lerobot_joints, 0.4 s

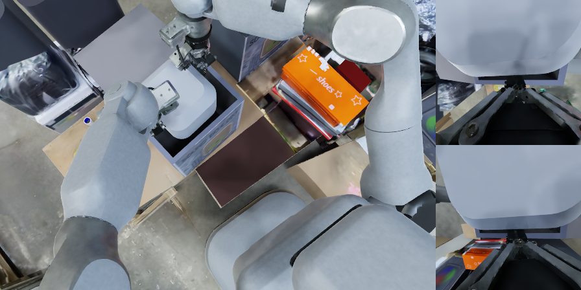R joints -114 -79 64 65 67 -15 -78, 535 -91 371, -17 9 -98, 97 18 -15, 0. L joints 96 76 -61 -98 -83 26 38, 502 93 369, 20 -8 -98, -98 -2 -20, 0. Camera 199 91 1204, 17 -12 -98, -58 -82 0
{"right_j1.pos": -113.8, "right_j2.pos": -78.7, "right_j3.pos": 64.1, "right_j4.pos": 64.8, "right_j5.pos": 67.4, "right_j6.pos": -14.6, "right_j7.pos": -77.7, "right_grip.pos": 0, "left_j1.pos": 95.9, "left_j2.pos": 76.5, "left_j3.pos": -61.2, "left_j4.pos": -98.4, "left_j5.pos": -82.9, "left_j6.pos": 26.0, "left_j7.pos": 38.2, "left_grip.pos": 0}

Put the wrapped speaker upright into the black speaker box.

{"right_j1.pos": -115.6, "right_j2.pos": -77.7, "right_j3.pos": 66.7, "right_j4.pos": 65.3, "right_j5.pos": 66.3, "right_j6.pos": -15.2, "right_j7.pos": -77.0, "right_grip.pos": 0, "left_j1.pos": 97.1, "left_j2.pos": 76.3, "left_j3.pos": -62.0, "left_j4.pos": -98.8, "left_j5.pos": -83.3, "left_j6.pos": 25.6, "left_j7.pos": 36.4, "left_grip.pos": 0}
